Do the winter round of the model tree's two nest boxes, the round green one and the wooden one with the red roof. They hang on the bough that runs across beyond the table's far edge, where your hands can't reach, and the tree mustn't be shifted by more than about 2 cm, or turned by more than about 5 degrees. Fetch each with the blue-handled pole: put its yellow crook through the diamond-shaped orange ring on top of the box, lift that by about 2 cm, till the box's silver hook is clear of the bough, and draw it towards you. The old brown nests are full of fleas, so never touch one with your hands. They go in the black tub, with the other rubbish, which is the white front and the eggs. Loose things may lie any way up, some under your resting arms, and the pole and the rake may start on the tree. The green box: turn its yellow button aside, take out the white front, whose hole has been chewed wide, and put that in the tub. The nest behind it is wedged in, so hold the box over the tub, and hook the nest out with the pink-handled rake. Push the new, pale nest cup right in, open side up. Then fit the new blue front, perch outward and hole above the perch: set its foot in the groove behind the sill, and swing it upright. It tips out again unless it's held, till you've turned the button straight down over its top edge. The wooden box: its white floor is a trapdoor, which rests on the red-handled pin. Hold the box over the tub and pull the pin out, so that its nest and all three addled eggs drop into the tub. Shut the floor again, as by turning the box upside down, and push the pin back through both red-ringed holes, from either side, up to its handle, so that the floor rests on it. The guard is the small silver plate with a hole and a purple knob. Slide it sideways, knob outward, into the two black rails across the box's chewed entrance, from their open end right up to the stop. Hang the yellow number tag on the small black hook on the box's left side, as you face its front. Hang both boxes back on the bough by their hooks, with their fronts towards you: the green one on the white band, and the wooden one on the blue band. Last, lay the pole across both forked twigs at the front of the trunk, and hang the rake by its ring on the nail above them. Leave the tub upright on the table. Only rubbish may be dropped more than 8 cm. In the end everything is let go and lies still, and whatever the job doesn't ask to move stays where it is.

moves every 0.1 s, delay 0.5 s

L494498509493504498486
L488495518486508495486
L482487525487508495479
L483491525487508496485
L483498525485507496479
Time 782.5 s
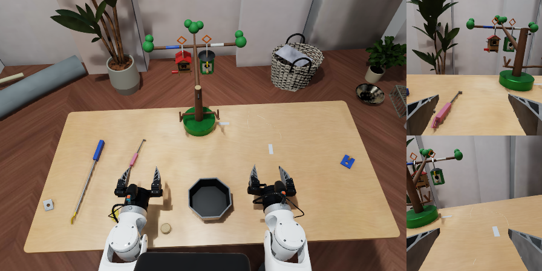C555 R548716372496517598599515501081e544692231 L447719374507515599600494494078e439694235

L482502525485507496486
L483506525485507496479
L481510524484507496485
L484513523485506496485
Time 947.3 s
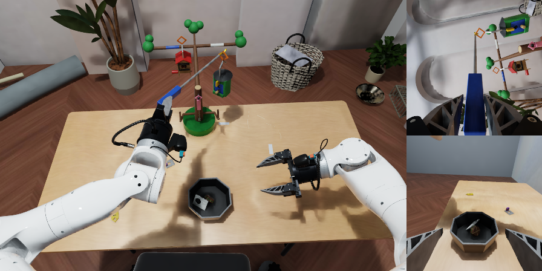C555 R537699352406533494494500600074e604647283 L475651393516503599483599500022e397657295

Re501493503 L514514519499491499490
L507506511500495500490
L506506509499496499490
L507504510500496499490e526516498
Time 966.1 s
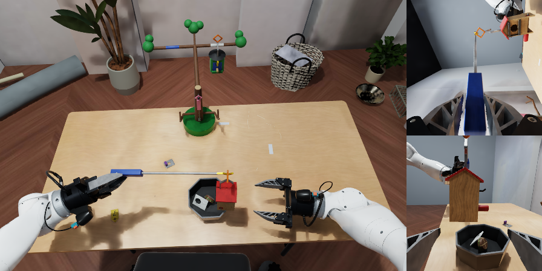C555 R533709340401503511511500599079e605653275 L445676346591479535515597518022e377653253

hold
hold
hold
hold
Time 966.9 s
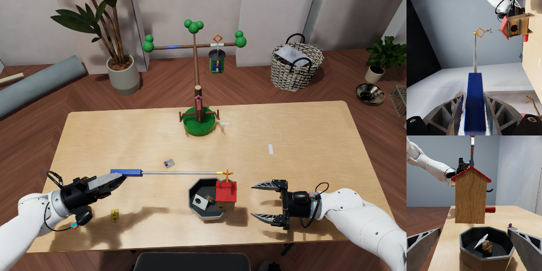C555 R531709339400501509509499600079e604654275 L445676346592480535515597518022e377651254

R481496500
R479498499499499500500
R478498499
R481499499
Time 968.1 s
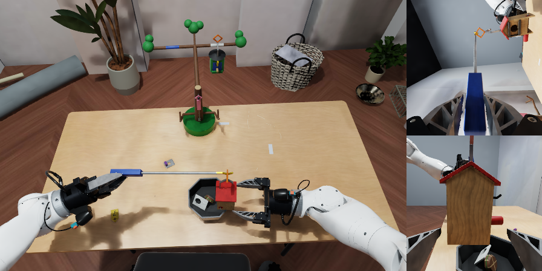C555 R517708341400503509509500600075e603655277 L445676346592480535515597518022e377651254

R495500500500500501460
R498500499500500500460
R499500499500500500460
R500500499500500500460
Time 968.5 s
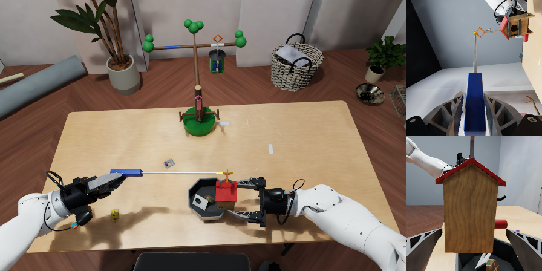C555 R514708341400503509509500600075e602656277 L445676346592480535515597518022e377651254

R500500499500500500460
R500500500500499500460
hold
hold
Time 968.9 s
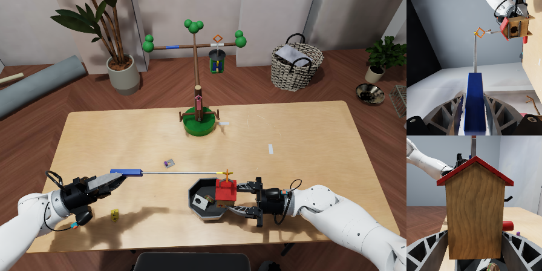C555 R513708341400502509509500600049e601657277 L445676346591479535515597518022e377651254

hold
hold
L500507500
L500514500
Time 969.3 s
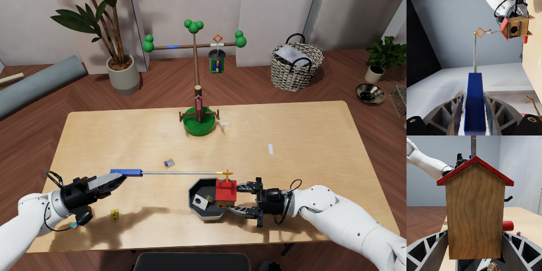C555 R513708341400502508508500600049e601657277 L445676346592479535515597518022e377651254

L497514501
L494510502
L493506501
L493504500e498496505
L492503500e497494506
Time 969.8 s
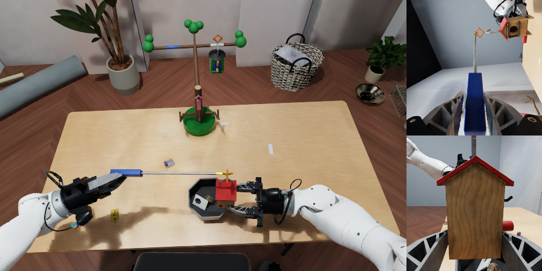C555 R513708341400502508508500600049e601657277 L445678346592479535515597519022e377652254

L491503501
L485506502
L478507503498499501490
L489513509492495503490
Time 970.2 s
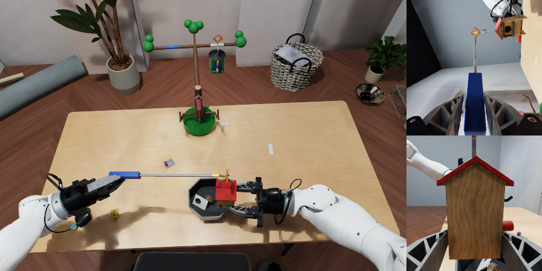C555 R513708341400502508508500600049e601657277 L442681347591479535516597519022e378654255

L503519513487493505490
L512520512484492504490
L513520513484491504490e494484500
L515520512484492505490e495485502
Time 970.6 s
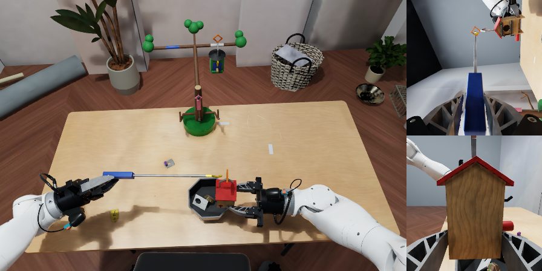C555 R513708341400502508508500600049e601657277 L436682348591479535515597518022e377653256

L515521512483493505490
L514519511484492503490
L512519511484491503490
L511519509484492502490
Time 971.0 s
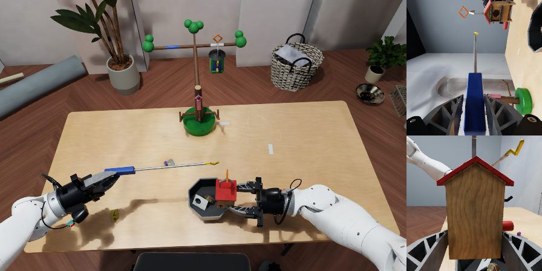C555 R513708341400502508508500600049e601657277 L439691356585497552506600495022e376649256

L510518509485492501490
L509519508484491499490
L508518507484490498490
L507518506485490498490
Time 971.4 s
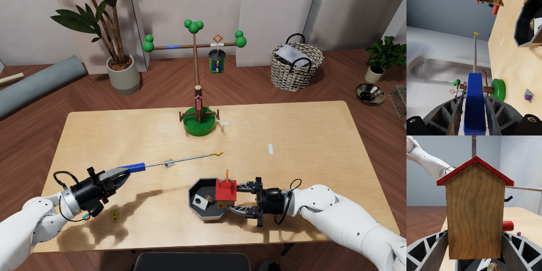C555 R513708341400502508508500600049e601657277 L443699362577516562503596471022e375646256

L507518505485491497490
L507518504485491495490
L507517504485491494490
L508517502485493493490
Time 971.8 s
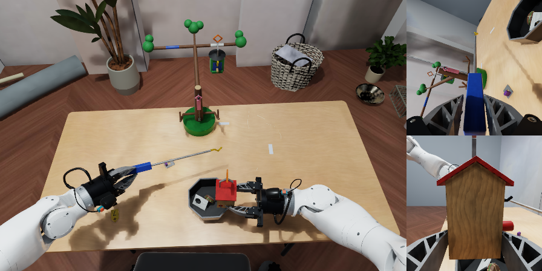C555 R513708341400502508508500600049e601657277 L445707366567531567509586450022e376648257

L508516501485494492490
L507516500485494490490
L509515499486494489490
L508516497486495489490
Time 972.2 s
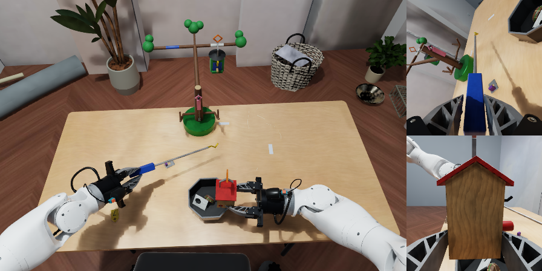C555 R513708341400502508508500600049e601657277 L447715367560543567523572434022e378653258

L508516496486497488490
L506515495486498488490
L506515494486499488490
L505515493486500488490
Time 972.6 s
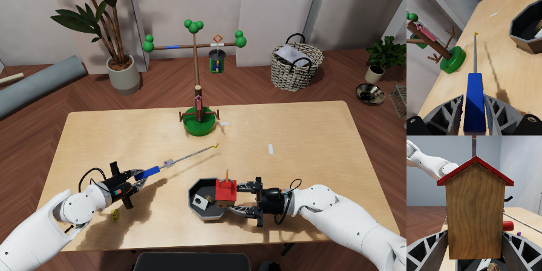C555 R513708341400502508508500600049e601657277 L450721367561549563538551423022e381658260

L505515493486501487490
L504514493487501487490
L504515493488501487490
L502516495493501493490
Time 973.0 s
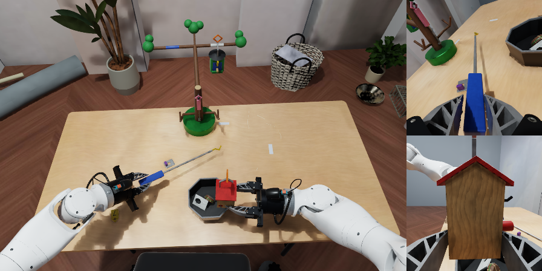C555 R513708341400502508508500600049e601657277 L453726365567550555546529416022e383663261

L501515498497500498490
L502512499
L502510498499501499490
L502509498
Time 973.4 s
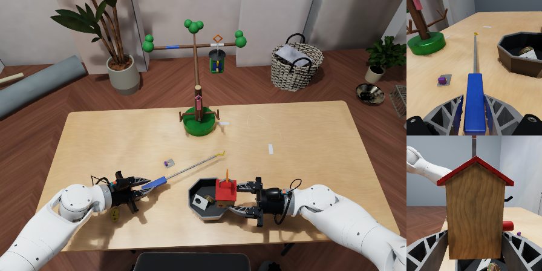C555 R513708341400502508508500600049e601657277 L454732362577546544548503412022e387667264

L502507499
L502506498
L502507498
L502508498
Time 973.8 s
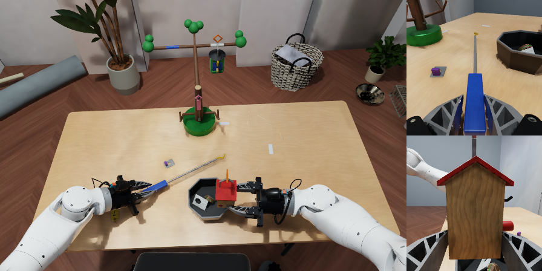C555 R513708341400502508508500600049e601657277 L454736362578545543548499412022e389670265

L502505499499501499518
L502502499499501499518
L502501499500500500515
L502502498
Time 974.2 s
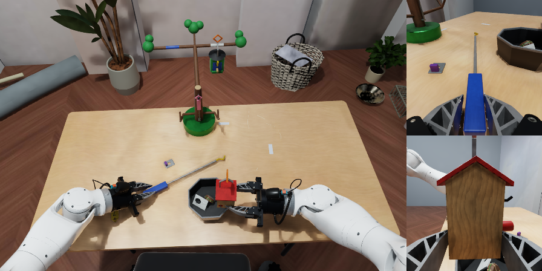C555 R513708341400502508508500600049e601657277 L454739362578545543548499412022e390671266

L502502497
L501502497
L501502497
L501502498
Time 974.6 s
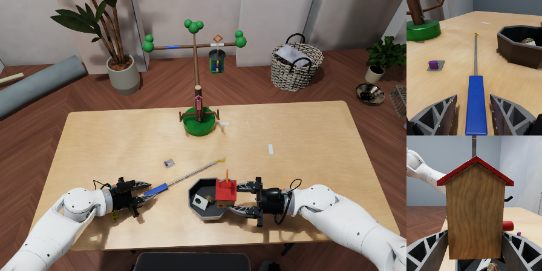C555 R513708341400502508508500600049e601657277 L454740362579545543548499412039e391672266

hold
hold
hold
L494488496
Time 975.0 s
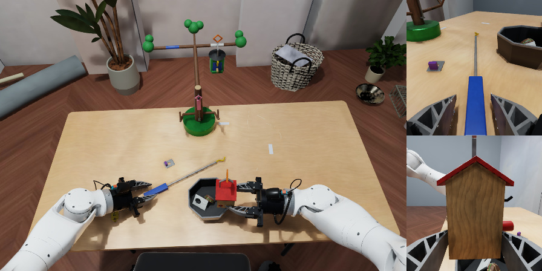C555 R513708341400502508508500600049e601657277 L455740361579545542548499412039e391671266

L487475493
R495506505 L489474500503503503500
R490511510500499500490 L499481506506506506500
R487513512500498500490 L508486514509509509500
R488514513500498500490 L512489519510511511500
R488514513 L516489520510511510500
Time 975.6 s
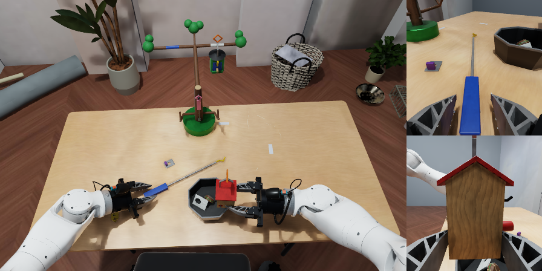C555 R513708341400502508508500600049e600658278 L452736360579545542548498412039e389670265

R488514514500498501490 L516490519510511510500
R488514513 L516491517510512510500
R488514515500499500490 L516490516510512510500
R494508509 L515490514510512510500
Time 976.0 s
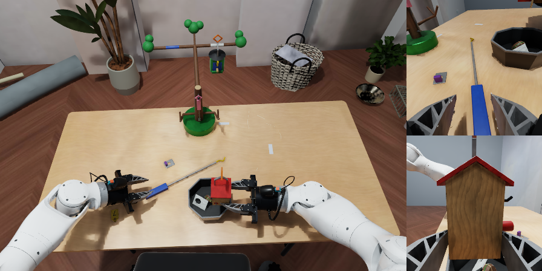C555 R507713346400502506506500600049e593663283 L455730364577552537533516407039e388667269

R498502504 L516490512510513510500
L515490510510514509500
L515490509510514509500
L515491508509513509496
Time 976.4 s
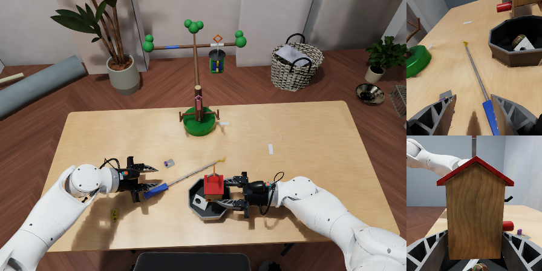C555 R503718351400501503503500600049e586667288 L461728370575559531513533407039e391667277

L516490506509514509500
L516490505509514508500
L516490504509514508500
L516491502509515508500
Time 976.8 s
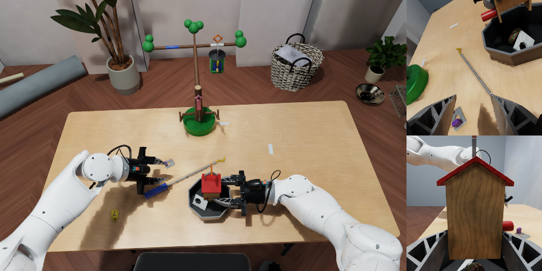C555 R502719352400501503503500600049e584668290 L467725373572565525489546412038e395666284

L516490501509516507500
L516491500508515507500
L516491500508515508500
L516490498508516507500
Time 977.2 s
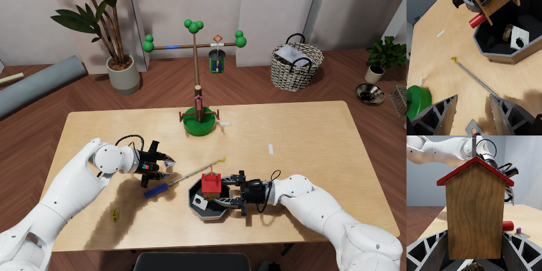C555 R503719352400501503503500600049e584668290 L474722374568571520465554424036e398665290

L516490497508516506500
L515491495507516506500
L516491493507517506500
L516491491507517506500
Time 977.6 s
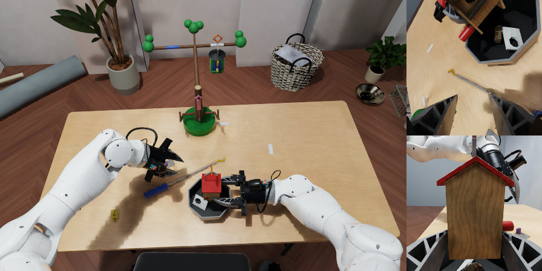C555 R503719352400501503503500600049e584668290 L480719373563576513443557441036e401663295

L516491489507517506500
L515491489507516505500
L512492490505513504500
L510494492504510503500
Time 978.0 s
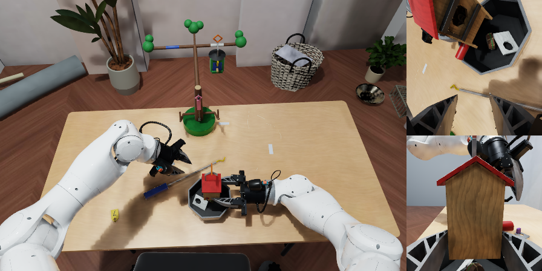C555 R503719352400501503503500600049e584668290 L486716370559581507426557464036e404661299

L506496496503506502500
L505497496502505501500
L504496496502506502500
L505496496502506502500
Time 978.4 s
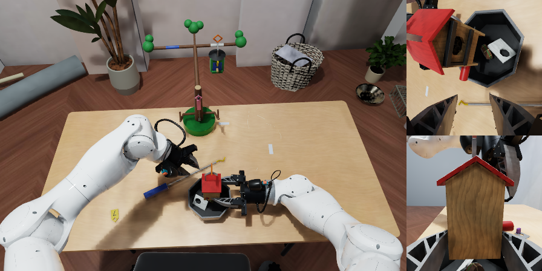C555 R503719352400501503503500600049e584668290 L491714366554584502417553485036e406660302

L506496496502506501500
L506496496502506501500
L505496496503505502500
L503497498502503501500
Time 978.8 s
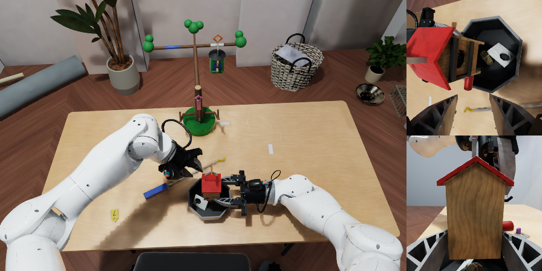C555 R503719352400501503503500600049e584668290 L493713364552586500415552493036e407659303

L502498499
hold
hold
hold
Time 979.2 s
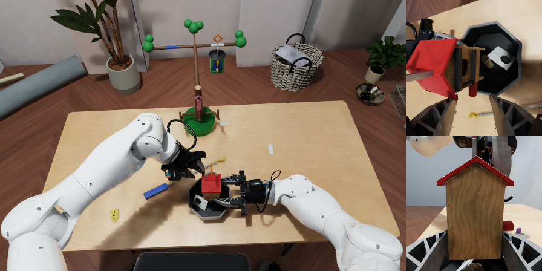C555 R503719352400501503503500600049e584668290 L494712362550587498413550501036e408659304

hold
hold
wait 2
L503507501
L506513502501499500500
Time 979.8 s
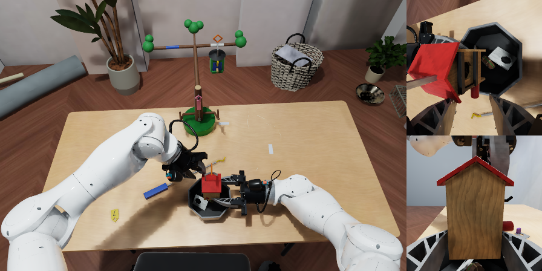C555 R503719352400501503503500600049e584668290 L495712362550587498413550502036e408659304

L506513500
L505511499
L504510500
L504509499
L502506499
L502506499e498496502
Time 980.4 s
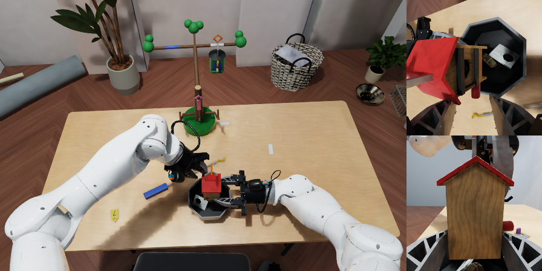C555 R503719352400501503503500600049e584668290 L497715362550586500414550502036e410660304

L502507499e498496502
L501507500
L501507500
L502505499500500500464
